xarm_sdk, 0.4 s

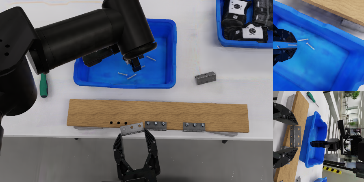R 255 58 115, 92 20 -33, 22 -97 4, 64. L 489 67 45, 2 -5 -100, 91 42 0, 14. Camera 152 5 854, 29 6 -95, 4 -100 -5
right.set_servo_cartesian([254.6, 58.4, 115.1, 173.7, -70.7, 18.9])
right.set_gripper_position(521)
left.set_servo_cartesian([488.5, 67.1, 44.7, 179.9, 2.9, 114.9])
left.set_gripper_position(115)

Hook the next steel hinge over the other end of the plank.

right.set_servo_cartesian([231.8, 93.6, 87.3, 181.5, -66.4, 6.7])
right.set_gripper_position(432)
left.set_servo_cartesian([488.5, 66.9, 44.7, 179.9, 2.9, 114.9])
left.set_gripper_position(118)
